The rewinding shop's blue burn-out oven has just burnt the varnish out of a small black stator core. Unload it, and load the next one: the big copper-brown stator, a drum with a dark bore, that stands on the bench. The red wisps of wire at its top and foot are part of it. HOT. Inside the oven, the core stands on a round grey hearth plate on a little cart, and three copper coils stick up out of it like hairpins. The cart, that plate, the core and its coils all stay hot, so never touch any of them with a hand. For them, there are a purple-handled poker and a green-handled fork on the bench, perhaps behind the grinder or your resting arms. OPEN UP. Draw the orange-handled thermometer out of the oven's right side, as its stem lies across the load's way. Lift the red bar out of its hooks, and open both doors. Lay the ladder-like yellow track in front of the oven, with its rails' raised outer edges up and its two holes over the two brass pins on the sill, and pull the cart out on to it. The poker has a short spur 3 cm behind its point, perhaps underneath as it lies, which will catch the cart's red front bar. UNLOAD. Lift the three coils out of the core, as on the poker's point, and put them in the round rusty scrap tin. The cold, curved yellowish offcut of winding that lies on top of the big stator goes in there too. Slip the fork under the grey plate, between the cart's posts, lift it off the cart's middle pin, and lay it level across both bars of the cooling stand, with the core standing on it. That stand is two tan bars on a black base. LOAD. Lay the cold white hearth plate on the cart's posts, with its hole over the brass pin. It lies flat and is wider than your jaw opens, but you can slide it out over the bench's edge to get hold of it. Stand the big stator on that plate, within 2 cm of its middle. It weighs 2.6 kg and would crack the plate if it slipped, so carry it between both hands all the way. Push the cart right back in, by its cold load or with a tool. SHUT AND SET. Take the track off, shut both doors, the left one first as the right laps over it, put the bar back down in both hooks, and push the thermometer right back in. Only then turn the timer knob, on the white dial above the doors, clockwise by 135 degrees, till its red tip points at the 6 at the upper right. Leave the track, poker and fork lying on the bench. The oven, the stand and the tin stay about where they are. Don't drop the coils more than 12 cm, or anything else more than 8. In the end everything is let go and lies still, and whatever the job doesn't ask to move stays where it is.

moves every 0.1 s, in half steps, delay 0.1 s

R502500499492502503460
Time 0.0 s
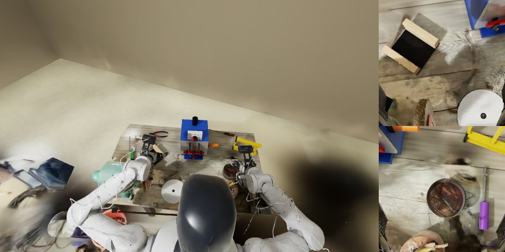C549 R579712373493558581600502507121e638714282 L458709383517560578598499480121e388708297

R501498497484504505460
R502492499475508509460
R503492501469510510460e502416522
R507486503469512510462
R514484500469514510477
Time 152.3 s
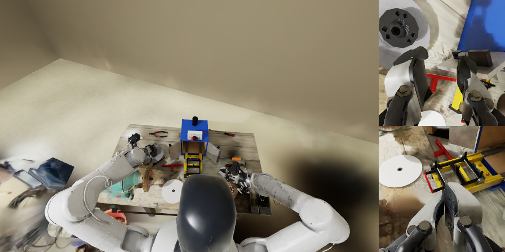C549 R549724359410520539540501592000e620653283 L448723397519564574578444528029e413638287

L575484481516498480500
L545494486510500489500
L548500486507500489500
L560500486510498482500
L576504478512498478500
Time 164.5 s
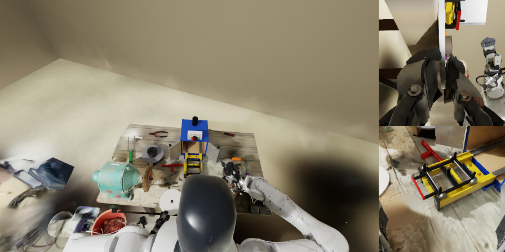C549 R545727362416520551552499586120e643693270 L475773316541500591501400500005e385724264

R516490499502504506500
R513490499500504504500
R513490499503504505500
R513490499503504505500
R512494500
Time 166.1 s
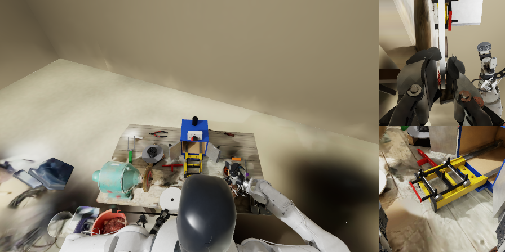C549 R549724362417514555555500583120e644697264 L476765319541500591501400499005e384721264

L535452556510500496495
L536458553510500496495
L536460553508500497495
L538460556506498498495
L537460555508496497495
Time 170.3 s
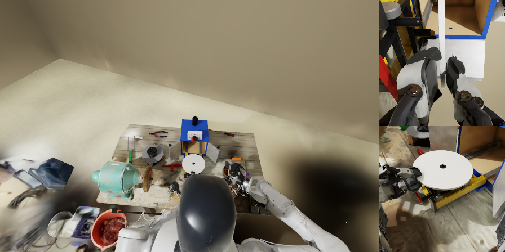C549 R549724362417514555555500583120e644697264 L513750370507507599500400507005e435763281

L499508498498500501514e504504483
L499508498498500501513
L500504500500500500510
L500504500
L500506500
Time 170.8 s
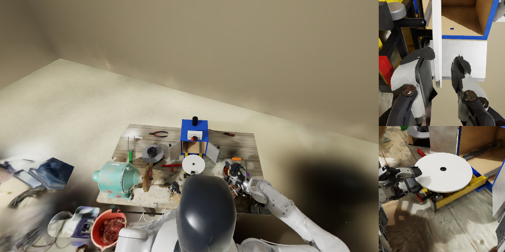C549 R549724362417514555555500583120e644697264 L513751370507507599500400507017e435763279

L502506499
L502504499
L502504499
L499504498
L499504498
L499504498
L502506499
L502506499
L500504500
hold
L502504499
L502504499
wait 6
L498500478
L495498458
L498488463504504502540
L501480478507508503540
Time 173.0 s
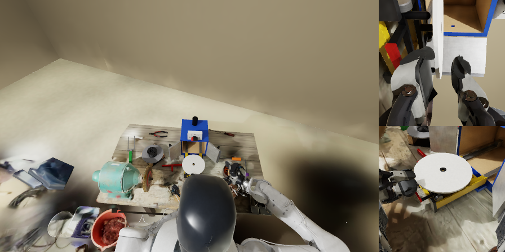C549 R549724362417514555555500583120e644697264 L513751365507507599501400507023e433763277

L504462491516514506540
L506446494525518510540
L508438495529520512540
L512436493528520515540
L516434488528518518528
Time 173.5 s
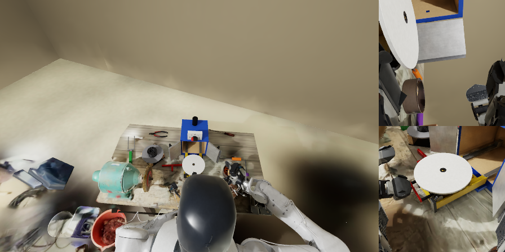C549 R549724362417514555555500583120e644697264 L515740363521491597509401489098e424759281

L519434485527518521515
L521440484524518523505
L520446483522518524500
L522454482521520522500
L520458483521522522500
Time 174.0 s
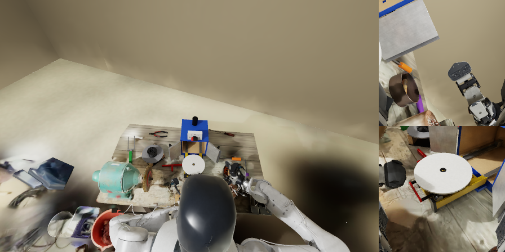C549 R549724362417514555555500583120e644697264 L520726358541477588523409466119e416752290

L519464485519524523500e455446541
L518468487519524523500e455442538
L518472484518526524500
L518476484517526523500
L515476486517526520500
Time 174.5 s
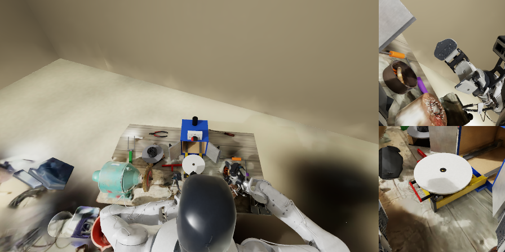C549 R549724362417514555555500583120e644697264 L526719354565475572531422446119e406739298

L515476486518526522500
L514474489518524522500
L514472489518524522500
L514474489517524523500
L512474490516524521500
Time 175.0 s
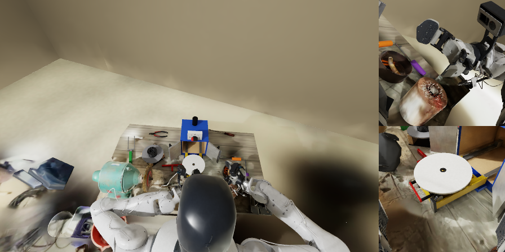C549 R549724362417514555555500583120e644697264 L531714349584482551530437429119e399727303

L510476494512520516500
L506482498510514512500
L501488502507506507500
L498494504e497484507
hold
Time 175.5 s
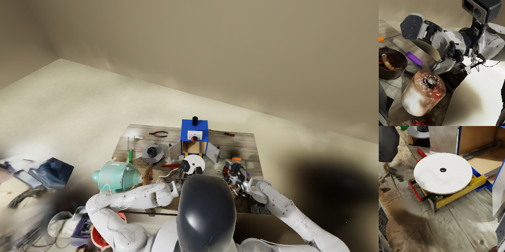C549 R549724362417514555555500583120e644697264 L534710347592488538526446420119e397720305

hold
hold
Le498472511
Le496444524
Le498430527
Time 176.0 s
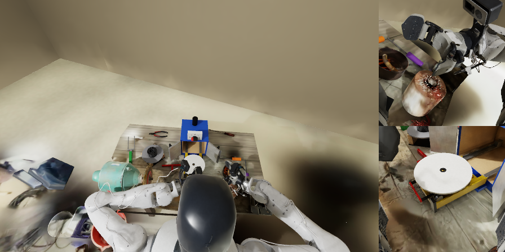C549 R549724362417514555555500583120e644697264 L533710348592488538526445420119e397715307

Le503430527
Le506430525
Le509430522
Le514430522
Le518428522
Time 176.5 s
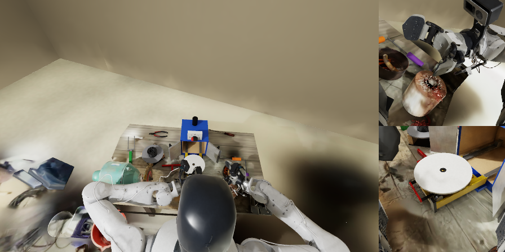C549 R549724362417514555555500583120e644697264 L533710348592488538526445420119e398698313

Le522430519
Le525430517
Le528432515
Le532434513
Le535434511
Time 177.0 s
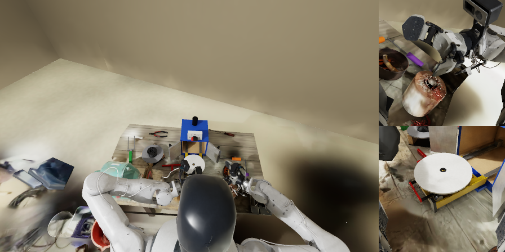C549 R549724362417514555555500583120e644697264 L533710348592488538526446420119e404681317

Le539436509
Le542438507
Le545440504
Le549442502
Le550446501
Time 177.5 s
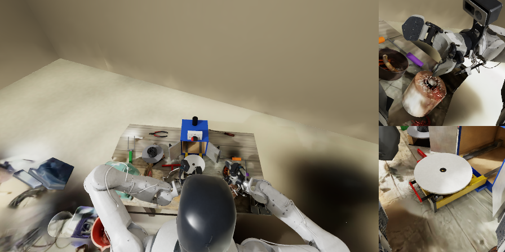C549 R549724362417514555555500583120e644697264 L533710348592488538526446420119e414665319

Le554448499
Le557450497
Le558454494
Le560458493
Le560462490
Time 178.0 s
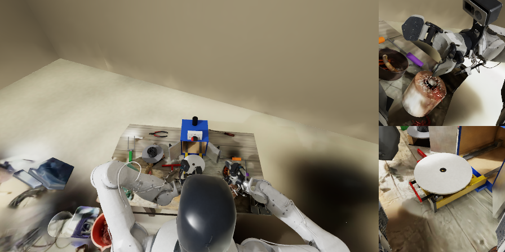C549 R549724362417514555555500583120e644697264 L533710348592488538526446420119e427653319

hold
hold
hold
hold
R505508497497496495500 L507510500505506504500
R511516495492492491500 L513522499508510509500
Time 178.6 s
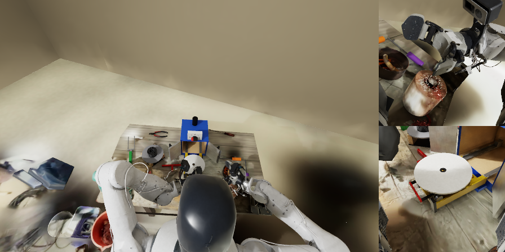C549 R549725362417515554555500584120e644697264 L534711348592488537526447419119e435649318

R525524494489488483500 L521540499512516516500
R532532491488484477500 L527550497516520518500
R546536490488486474500 L527554502517522520500
R551542487488486474500 L527554502517522520500
R533526493493492485500 L517534504511512514500
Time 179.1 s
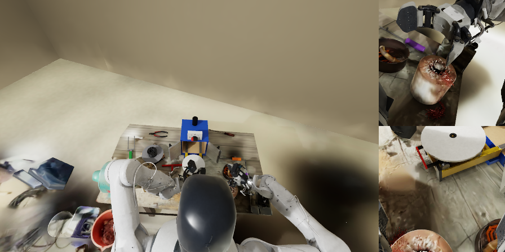C549 R557734358416536540543501590120e644696264 L540721347598498521518461410119e442651321

R536528489493494485500 L517532501510512512500
R544540477489488479500 L521540499512518516500
R543532485492492484500 L519536500511514514500
R540528482491492482500 L519538500514514515500
R546536468487488475500 L524548497516520518500
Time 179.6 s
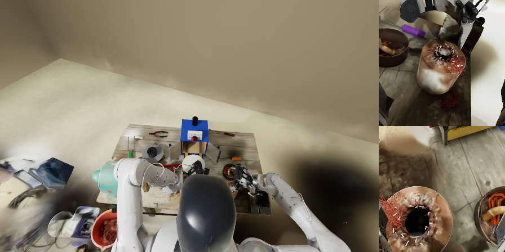C549 R566742353420552528534502594120e644696263 L544730347599509508511473404119e449653323

R533520481490492485500 L517534501510514512500
R530516476496496486500 L515532502509512511500
R538526459496496479500 L521540499514516515500
R530522462495498484500 L518536498511514514500
R524516466500500488500 L521540499512516516500
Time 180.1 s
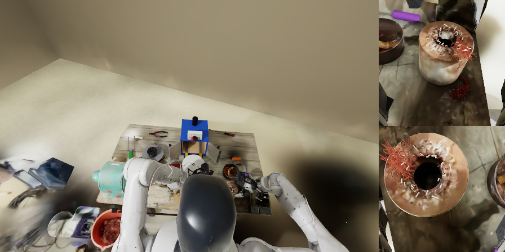C549 R577749345429568519529503596120e644699259 L549739346598521497500485401119e458655325

R523514464504502488500 L522546498516520518500
R513506475505502492500 L518532498512514511500
R502498492 L513526501508510509500
L512530500509512511500
L513528499509512511500
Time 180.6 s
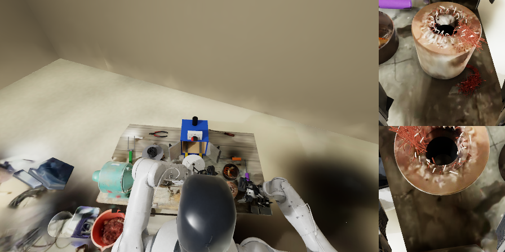C549 R581752339435573520530500595120e644706252 L554748346593533487488494401119e465658325

L512522500505508508500
L507516500504506507500
L504514500505506504500e494510506
L504514500505506504500e491510508
L507510500503504505500
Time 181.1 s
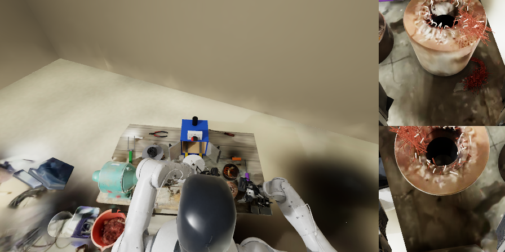C549 R580752339435573521530500595120e644706252 L556753346590540483482498402119e468660326

L509510499503504505500
L508510497505506504500
L504508500
L502504499e492506505
Le489504505
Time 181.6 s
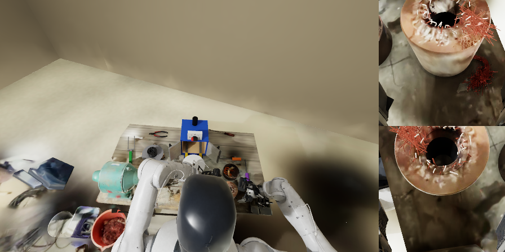C549 R580752339435573521530500595120e644706252 L557755346588543481479500402119e469661326

hold
hold
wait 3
R486516504 L517510497
R475526506 L532516494
R478524499 L526512493
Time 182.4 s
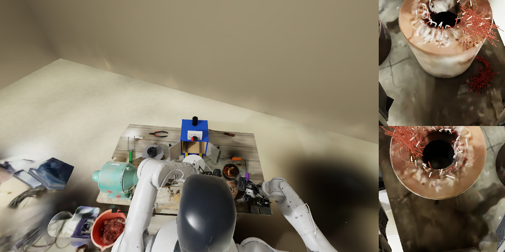C549 R579753340435573522531499595120e644706253 L559756346588543481479501402119e468662327

R484522501 L521510496e496518509
R483522503 L522510498e493520511
R484522501 L521508496
R487518499 L517506497
R489514498 L514506496
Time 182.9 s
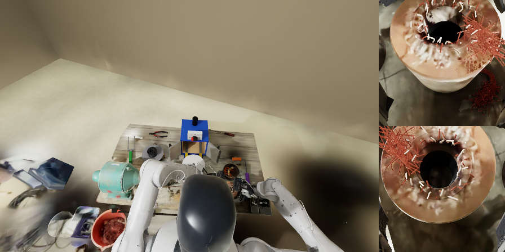C549 R575758341435573522531499595120e644702257 L564759344588543481478501402119e470666329

R490512499 L512506497
R490512499 L513506499e491516508
R490514499 L513506499e488516510
R492512498 L512502500
R496508498498500501460 L506500498499500498460
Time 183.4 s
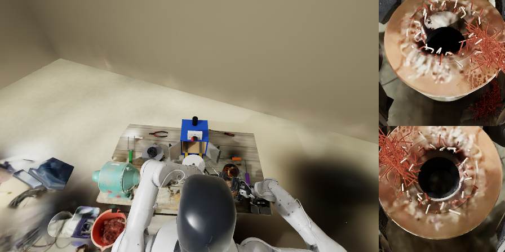C549 R573760342435573521530499595120e644700259 L567760344588543481479500402119e469669330

R497504499498500501460 L502500499500500500460
R499504498500500500460 L502500499500500500460
R502502499500500500460 L503500501500500500460
R502502499500500500460 L503500501500500500460
R502502499499500498460 L503500501500500500460
